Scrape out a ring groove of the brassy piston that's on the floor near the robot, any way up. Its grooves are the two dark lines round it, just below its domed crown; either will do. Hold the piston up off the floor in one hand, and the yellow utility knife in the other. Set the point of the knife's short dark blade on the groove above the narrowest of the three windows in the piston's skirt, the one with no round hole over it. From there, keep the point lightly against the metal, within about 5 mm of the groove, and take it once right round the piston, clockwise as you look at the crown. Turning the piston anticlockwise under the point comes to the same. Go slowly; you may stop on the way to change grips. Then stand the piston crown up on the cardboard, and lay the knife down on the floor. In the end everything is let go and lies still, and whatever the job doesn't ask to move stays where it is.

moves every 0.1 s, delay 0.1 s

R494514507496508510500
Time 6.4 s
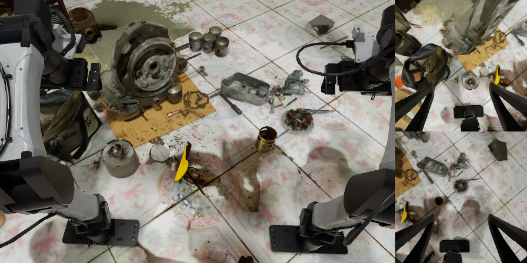C554 R587625370502588547600500496098 L425627375503590544600500494098

R488528514492516521500
R479545520486527533500
R472552522482535540500
R466552518478541542494
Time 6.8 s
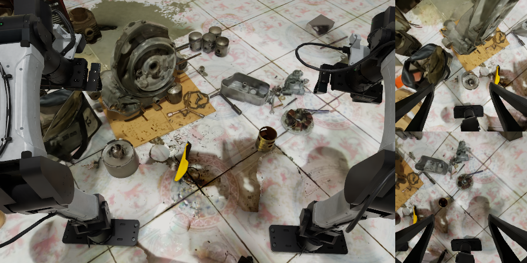C554 R584640376487594532592524469097 L425627375503590544600500494098

R463550515476544542494
R461547510473546540495
R461544506469546539500
R461541503466546536500
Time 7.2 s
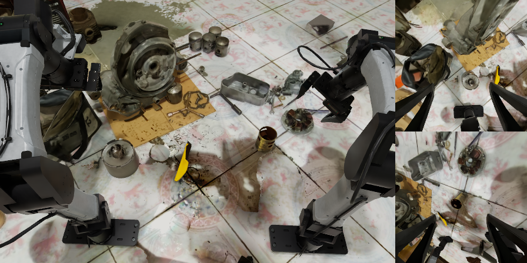C554 R576656378465592517561536430092 L425627375503590544600500494098

R462540502463546534500
R463540499462544530495
R465541497462542527495
R473536497471531520500
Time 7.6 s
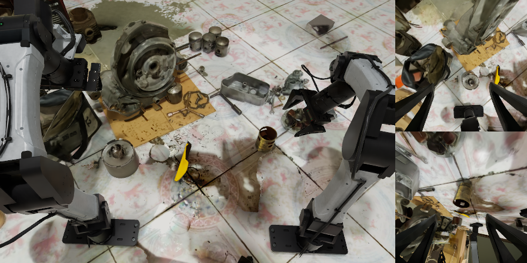C554 R567673378444583504515515402087 L425627375503590544600500494098

R480531497480521514500
R487516499490512509500
R490505499494506506500
R492498501497503504500
